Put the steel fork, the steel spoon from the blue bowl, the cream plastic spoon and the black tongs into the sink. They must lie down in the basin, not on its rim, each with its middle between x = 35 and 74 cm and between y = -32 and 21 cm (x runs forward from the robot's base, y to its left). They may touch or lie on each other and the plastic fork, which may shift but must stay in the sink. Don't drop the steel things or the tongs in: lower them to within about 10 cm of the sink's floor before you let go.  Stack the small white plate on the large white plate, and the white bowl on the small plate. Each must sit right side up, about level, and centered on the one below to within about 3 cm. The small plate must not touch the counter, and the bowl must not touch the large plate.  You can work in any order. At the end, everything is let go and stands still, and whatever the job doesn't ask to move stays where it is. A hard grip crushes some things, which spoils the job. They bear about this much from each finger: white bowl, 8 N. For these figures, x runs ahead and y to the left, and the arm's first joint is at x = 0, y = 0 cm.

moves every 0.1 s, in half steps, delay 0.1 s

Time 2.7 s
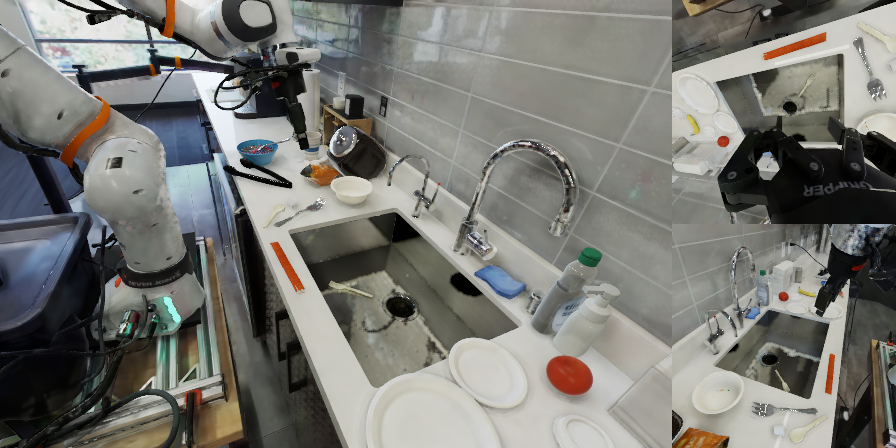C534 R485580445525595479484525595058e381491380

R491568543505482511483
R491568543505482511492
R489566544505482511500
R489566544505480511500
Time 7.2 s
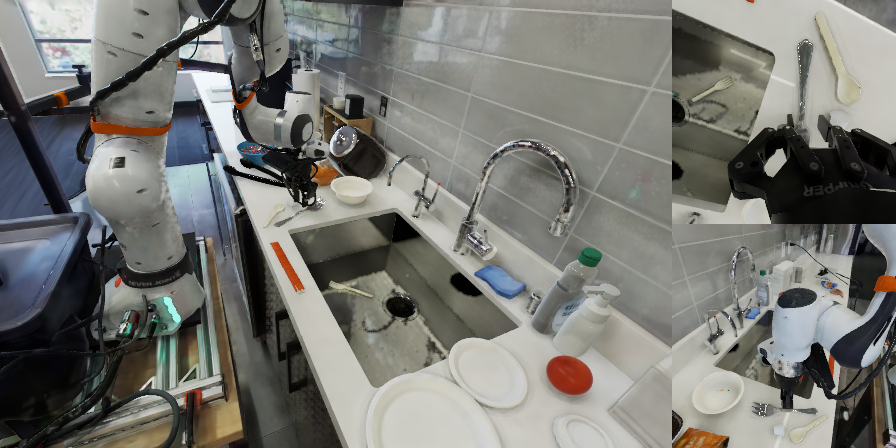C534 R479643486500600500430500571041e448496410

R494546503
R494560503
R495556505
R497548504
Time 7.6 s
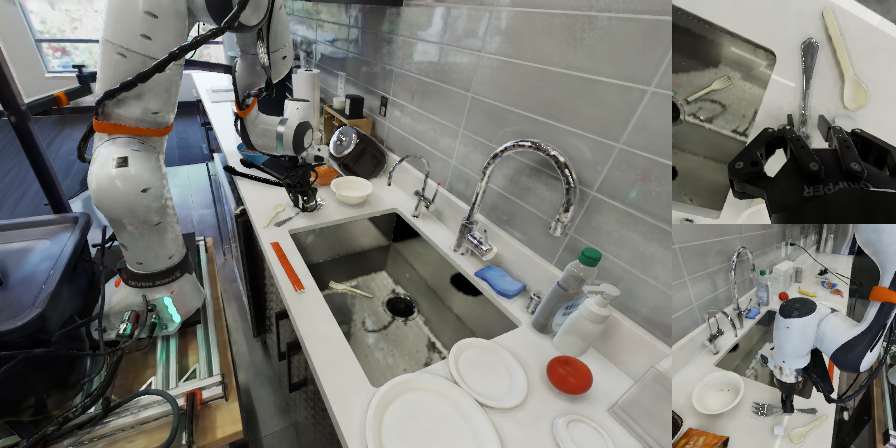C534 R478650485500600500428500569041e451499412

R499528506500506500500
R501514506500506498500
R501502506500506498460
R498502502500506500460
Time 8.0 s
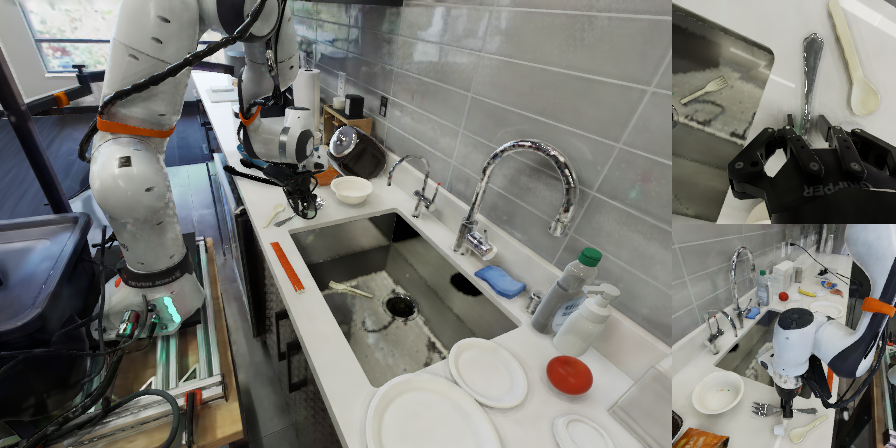C534 R479653486500600500428500569039e453501414

R498502500500506500462
R498504496498506500472
R495504495498506500481
R495506495498504500490
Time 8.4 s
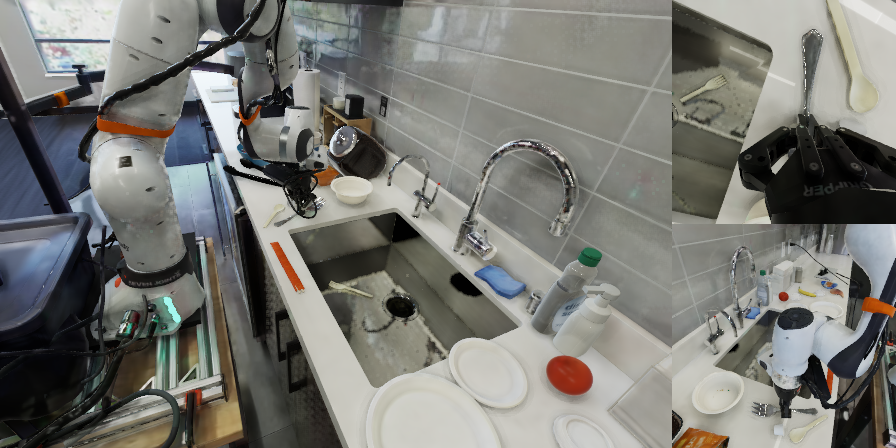C534 R479653487501600501429500570010e453501414

R495504495498504500491
R495504495498502502491
R495504495498502502491
R495504495
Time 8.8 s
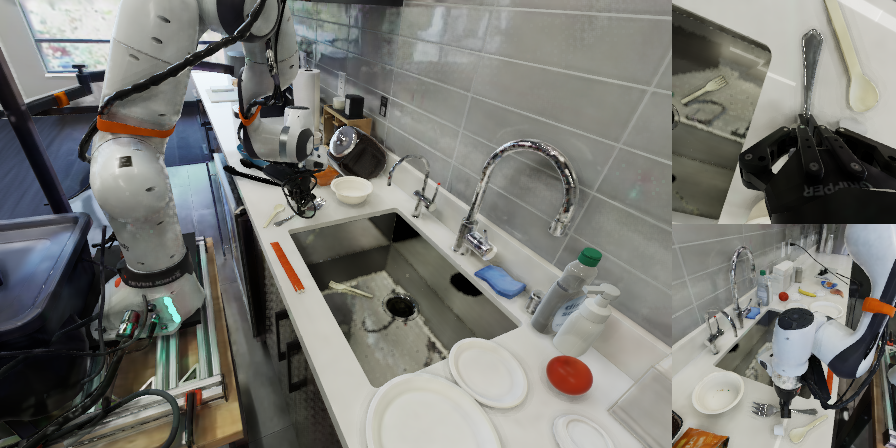C534 R479653487501600500430500571009e453501414

R495504495
R495504495
R495504495
R495484495
R495464495
R495446495
R497426492
R501432490
R500444486
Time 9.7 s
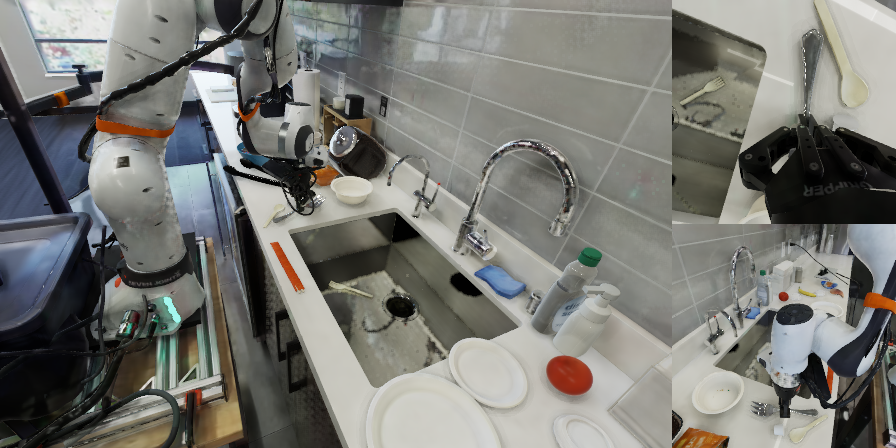C534 R479648488500600501431499572009e452500413

R498462482
R494474481
R493478479
R494478481
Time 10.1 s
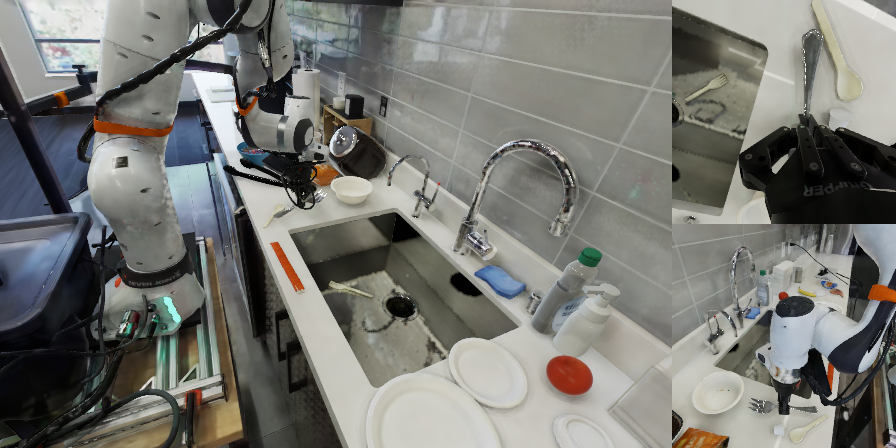C534 R479646488500600501431499572009e450498411

R498478484
R499482490
R499488494
R500496498
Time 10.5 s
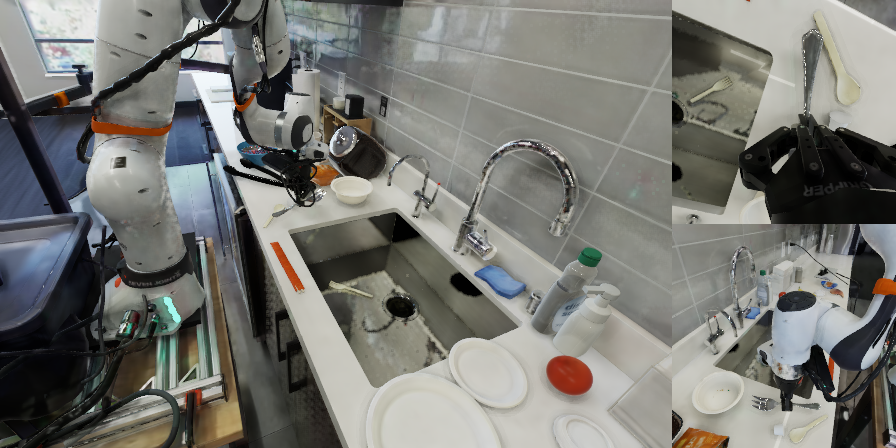C534 R478643486500600500430500571009e448496410

hold
R500504502
R500504504
R500504504
R500504504
R500504504
R500504504
R500504504
R500504504
R500504504
R500504504
R503502506
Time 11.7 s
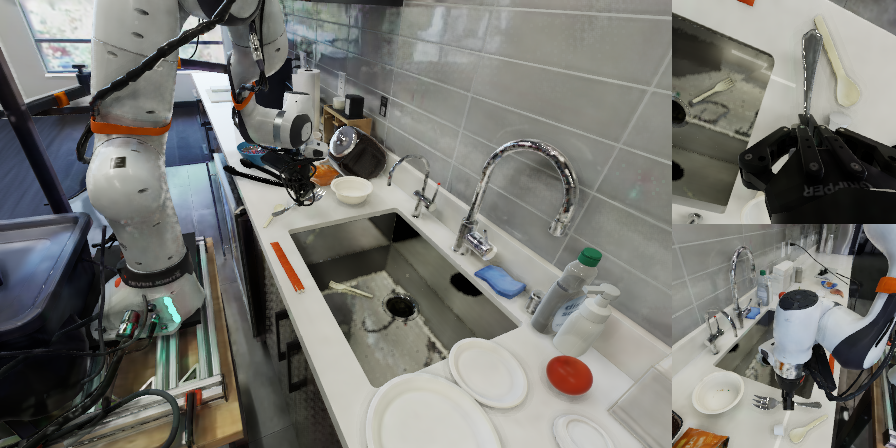C534 R478643485500600499430501571009e447496409

R503502506
R505500505
R505500505
R502500504
hold
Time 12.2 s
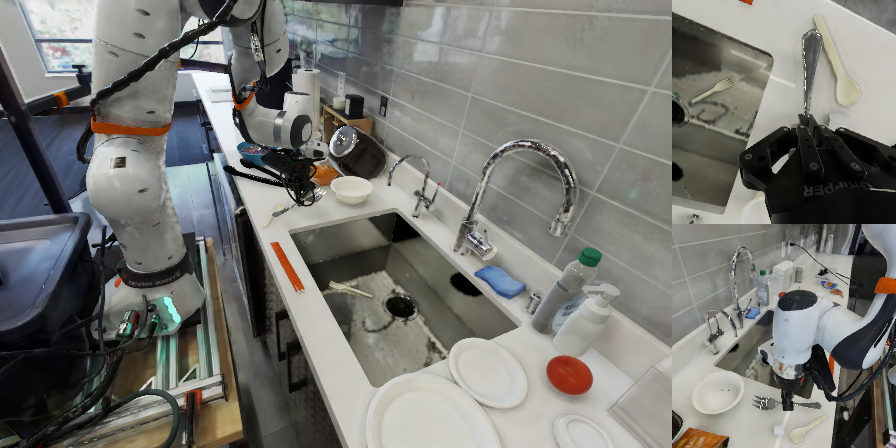C534 R478643486500600500430500571009e448496409

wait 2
R516498486
R533496474500504498491
R546494462
R553492455500506498491
R553488453
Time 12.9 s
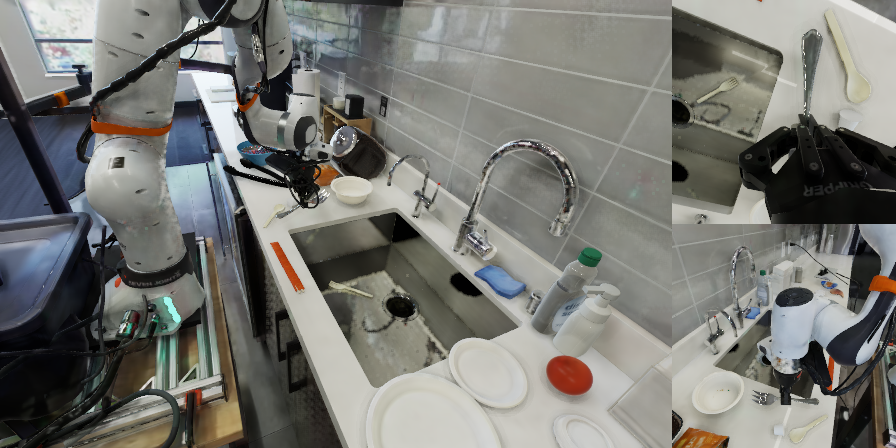C534 R484644482500600499432501573009e449496408

R551486453502506500491
R549484454
R547484454502506498491
R546488452500506496491
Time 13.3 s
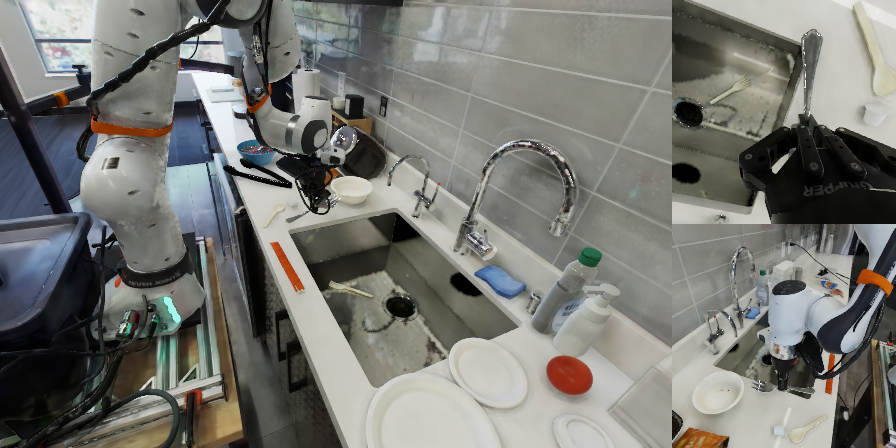C534 R492643476499600500434500575009e451496405

R544490452500506496491
R545498454
R545502454502506498491
R545512458502506498491
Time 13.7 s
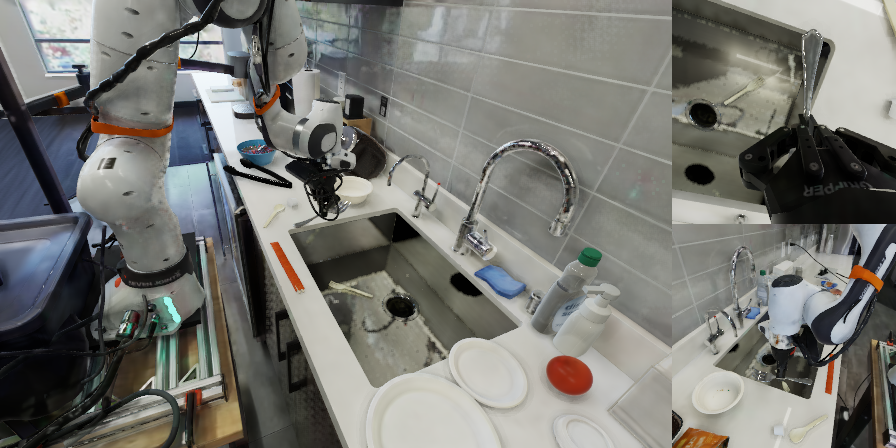C534 R500644469500600499437501578009e452496403

R543522460
R538534467502504500491
R537544471
R535554475
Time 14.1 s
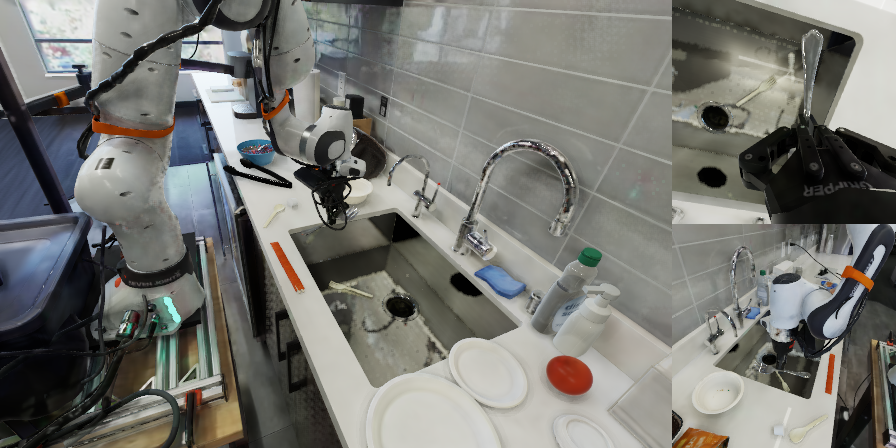C534 R506647462499600499440500580009e455498402

R534558480502500498491
R530564484
R527566487
R523568491500502498491
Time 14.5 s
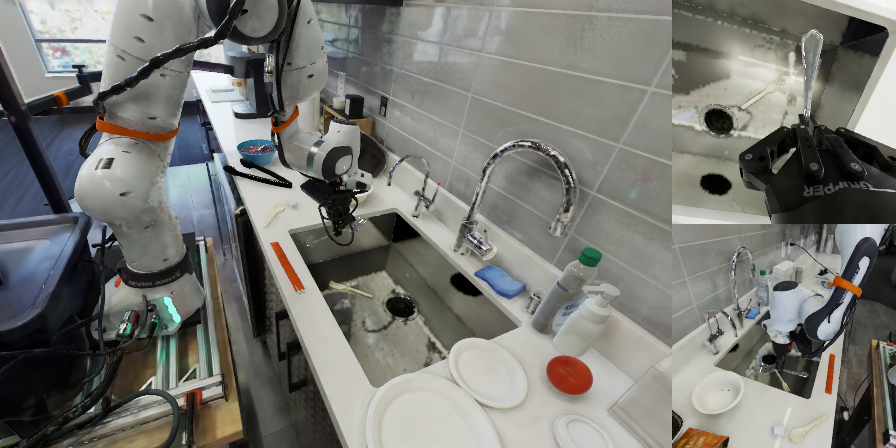C534 R510655458499600500440500580009e462503402

R520568496
R520568498
R518568498500504496491
R520570498
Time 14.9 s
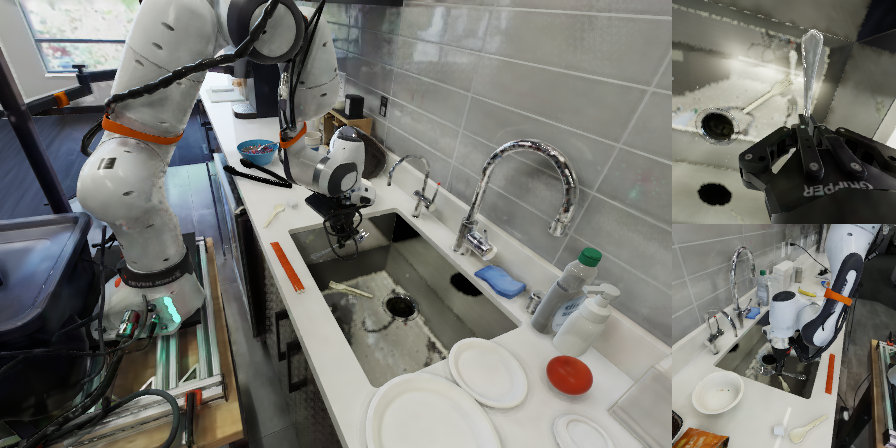C534 R513665456499600499441500581009e468509405

R520570496
R520570496500504498491
R520570496
R518568498
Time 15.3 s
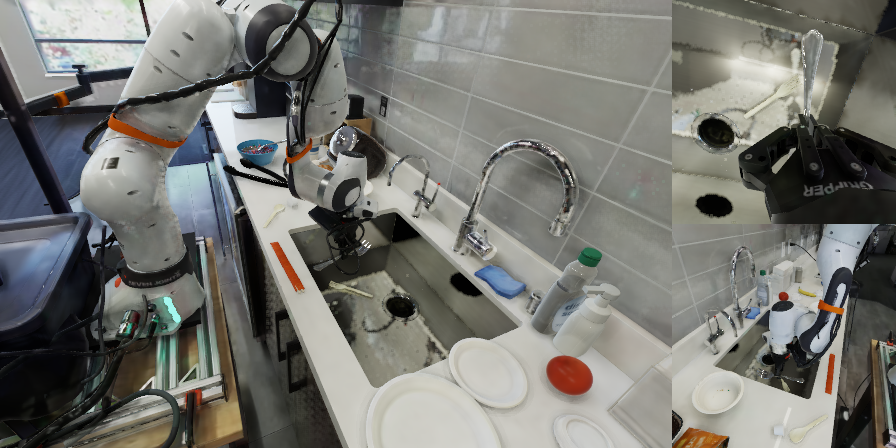C534 R516675453499600499442500581009e474516407

R514564500501504496491
R510552503
R505544505
R503536506
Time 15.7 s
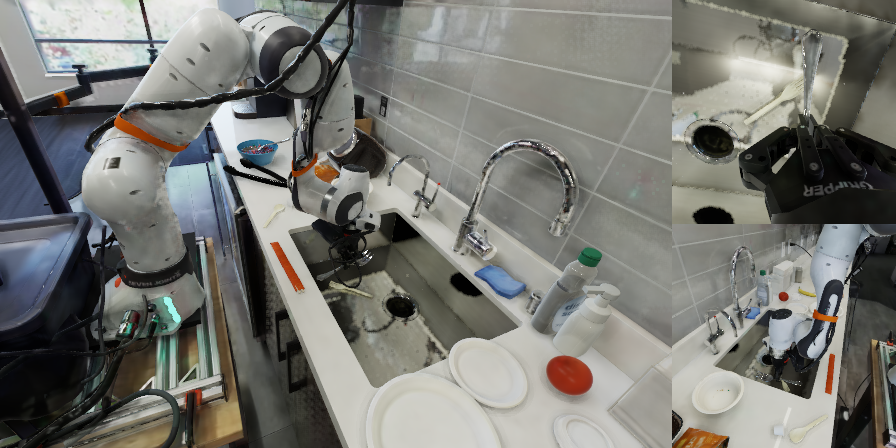C534 R518683452499600500443500582009e478522409

R501530508
R501526506
R501524506
R499522506
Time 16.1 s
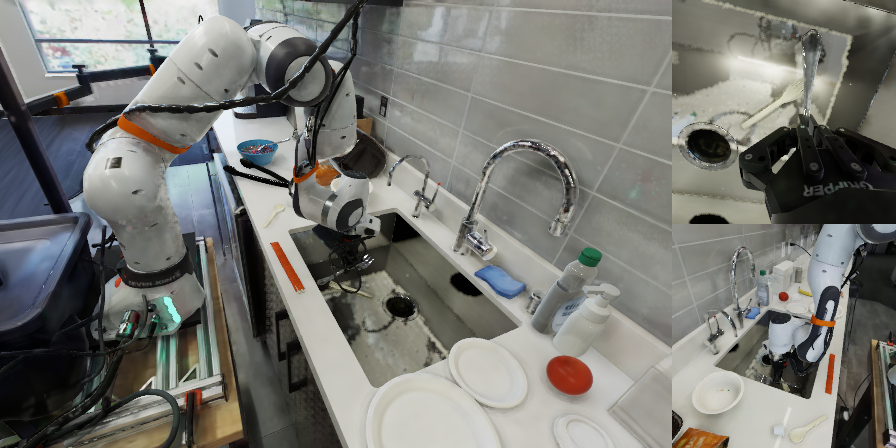C534 R518687452499600500443500582009e479525411

R499520506
R499520506
R499514506500500498524
R497510504500500498524
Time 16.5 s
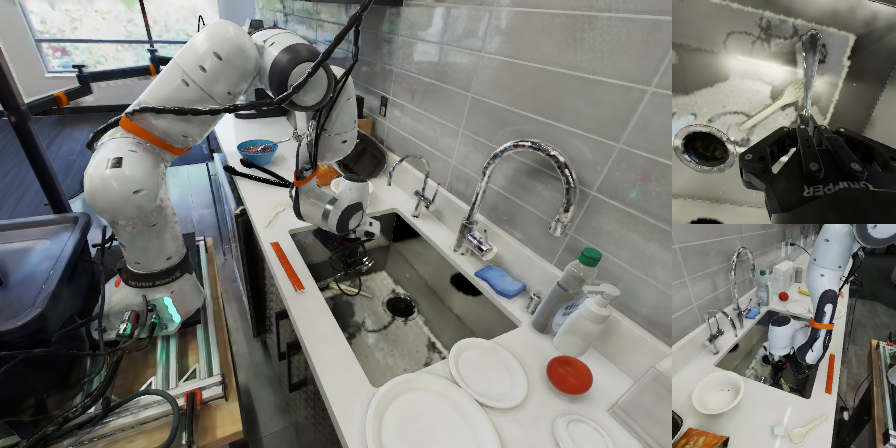C534 R518689452499600500443500582010e480527411

R497506504500500498522
R497504504500500498513
R494504503500500498505
R494504503
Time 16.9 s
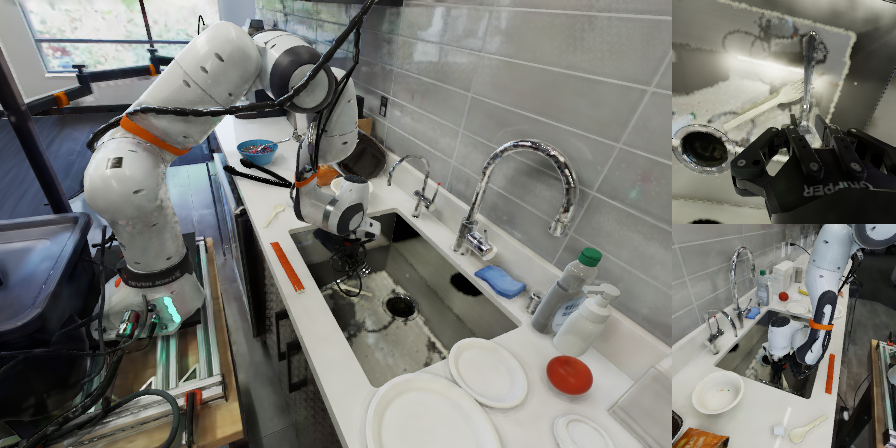C534 R519689453500600500443500582033e480528412

R494504503
R496502502
hold
hold
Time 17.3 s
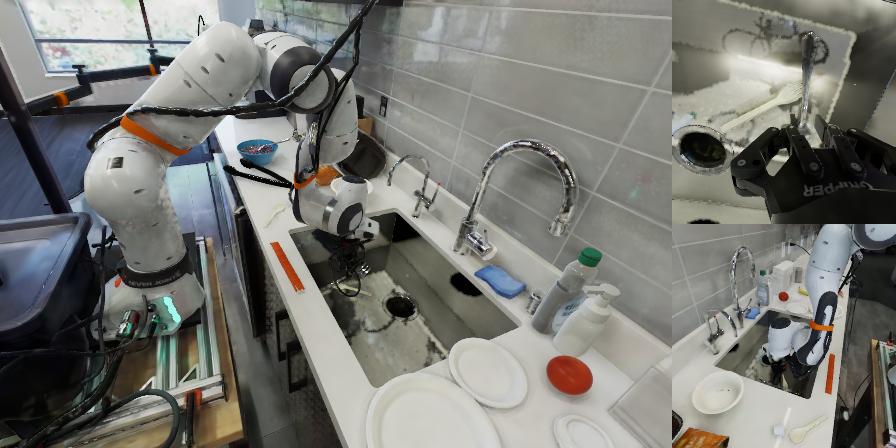C534 R518690453500600500443500582033e480528412

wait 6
R486456500500498500500
R474414499500494500500
R441382499500486500500
R412362493498478502500
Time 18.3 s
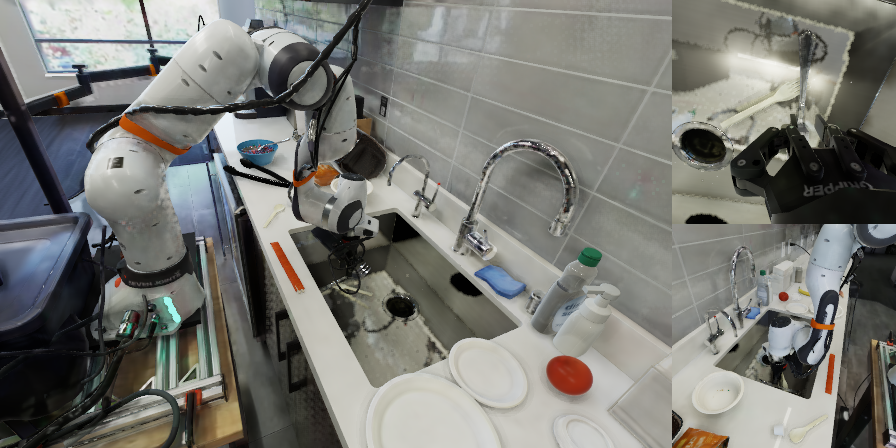C534 R517685455501600501442500581033e477523411

R389358484494472503500
R410392473492476503500
R407394467492476503500
R403394466492474503500
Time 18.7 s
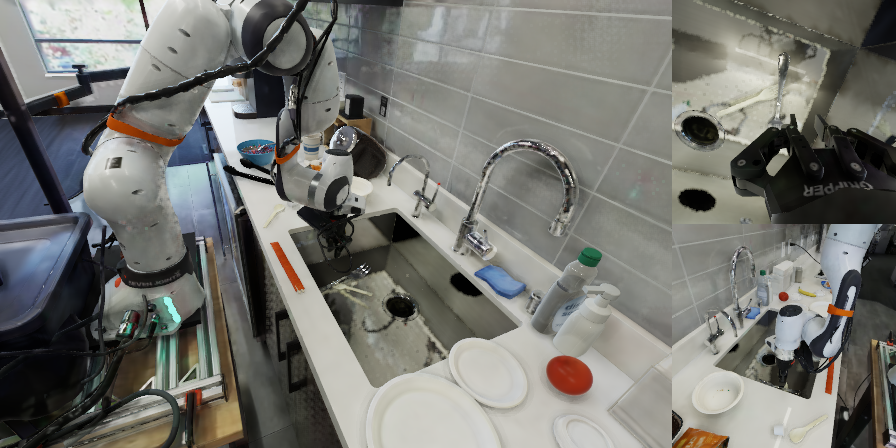C534 R505669458501600502434499575033e467509407

R391384469492470503500
R390384475492470501500
R393390479492470501500
R407410481490474499500
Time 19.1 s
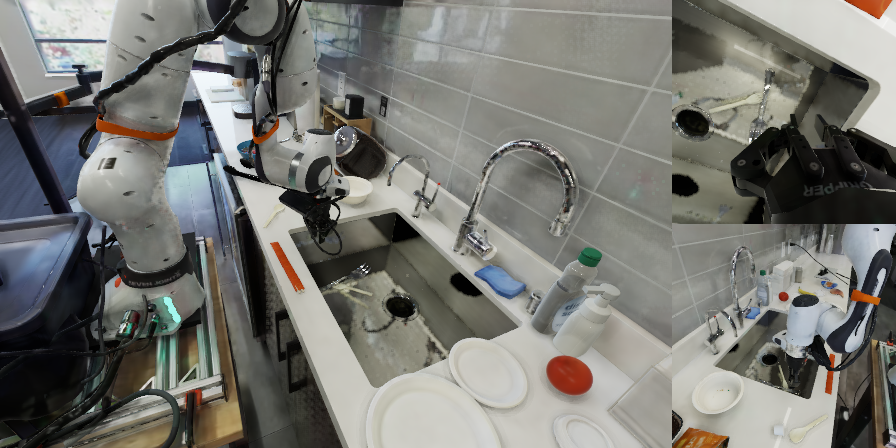C534 R490655460500600503424498565033e456499403

R423430483490476499500
R436448488492478499500
R443460495492478501500
R446468503492478501500
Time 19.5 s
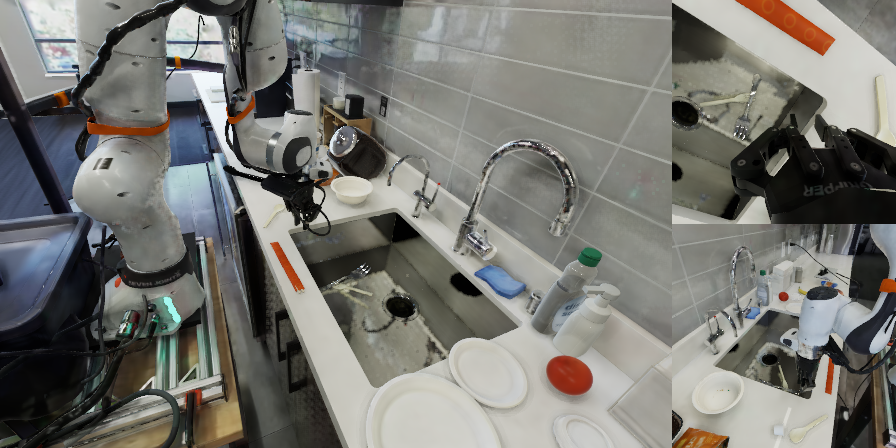C534 R479647462500600502418499557033e445492401

R449472510492476501500
R450478516494476501500
R450482522494478501500
R451486526494478501500
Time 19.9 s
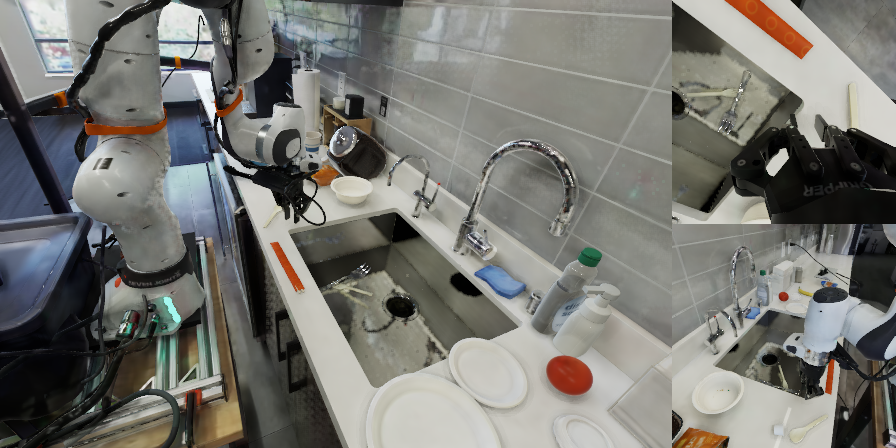C534 R472645467500600501412499548033e441491402

R453490530494478499500
R456492534494478499500
R458492537494478499500
R463494539492482501500
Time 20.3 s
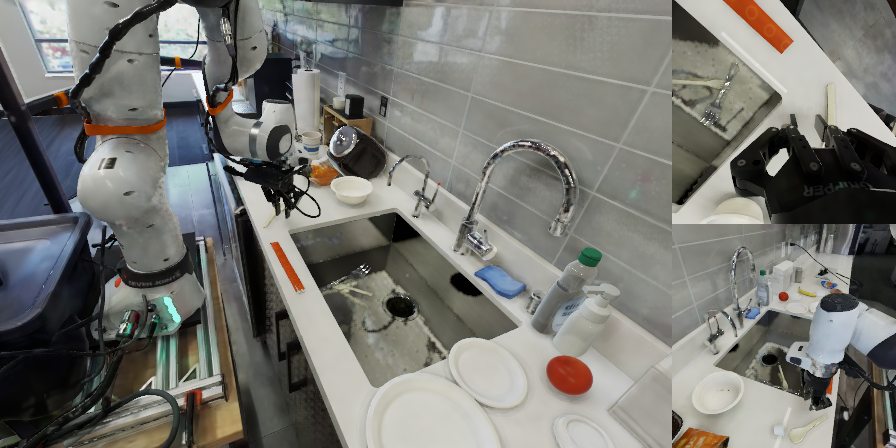C534 R464645472500600501408500538033e439491404

R467496538492484501500
R472500536494488501500
R483500524494492501500
R486500518494494501500
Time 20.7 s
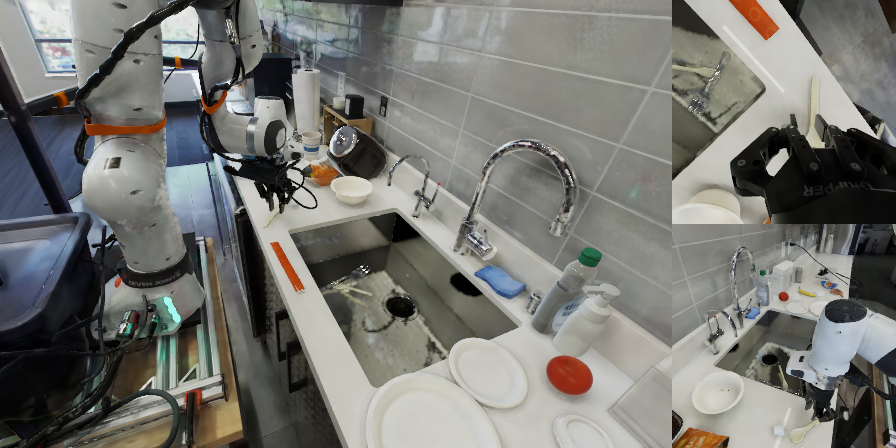C534 R459645478501600501405500532033e439492406

R490500515494494501500
R490500515494494501500
R490500515494494501500
R490498515494494501500
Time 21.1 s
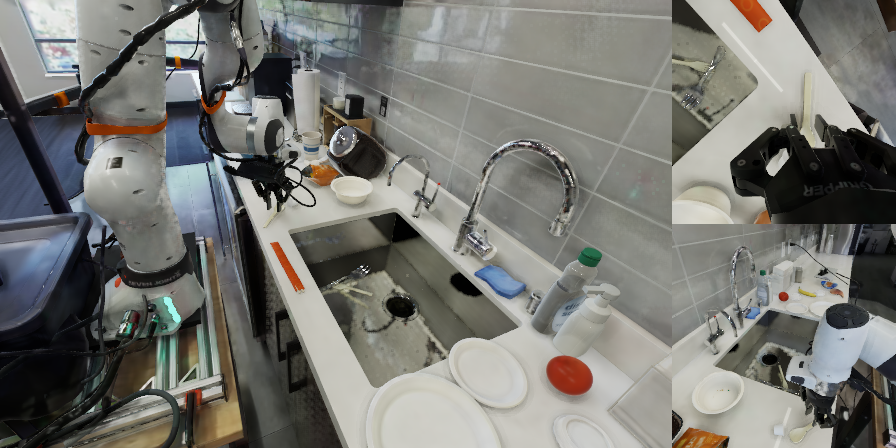C534 R457645480500600501404500529033e440492407

R490498515494494501500
R494498513494496501500
R497498508494496501500
R500498504494498501500
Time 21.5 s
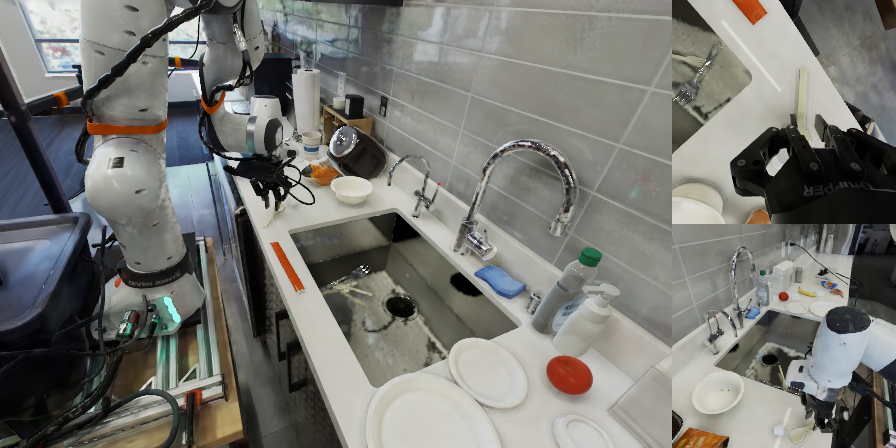C534 R456645482500600501404500527033e441493408

R502498500494498499500
R502498500494498499500
hold
R502496502
